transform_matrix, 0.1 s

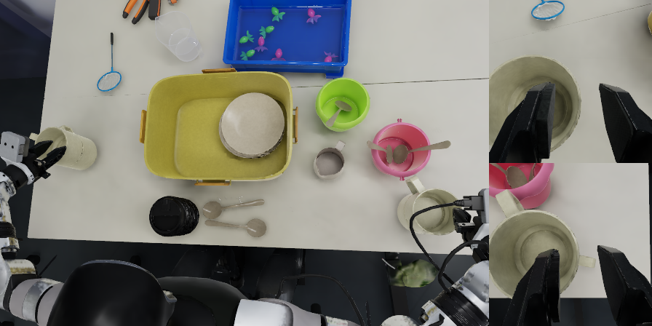R 171 -479 169, 54 2 -84, 4 -100 0, 33. L 312 379 164, 70 -26 -67, -34 -94 2, 33. Camera 149 -200 874, 16 18 -97, 1 -98 -18
right matrix: 0.839 0.035 0.544 0.171 0.031 -0.999 0.017 -0.479 0.544 0.003 -0.839 0.169; gripper: 0.033
left matrix: 0.634 -0.337 0.696 0.312 -0.212 -0.941 -0.263 0.379 0.744 0.019 -0.668 0.164; gripper: 0.033

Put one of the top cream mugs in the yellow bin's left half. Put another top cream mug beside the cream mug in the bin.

right matrix: 0.838 0.035 0.544 0.171 0.031 -0.999 0.017 -0.479 0.545 0.002 -0.839 0.169; gripper: 0.034
left matrix: 0.636 -0.336 0.695 0.312 -0.217 -0.942 -0.257 0.380 0.741 0.013 -0.672 0.163; gripper: 0.032
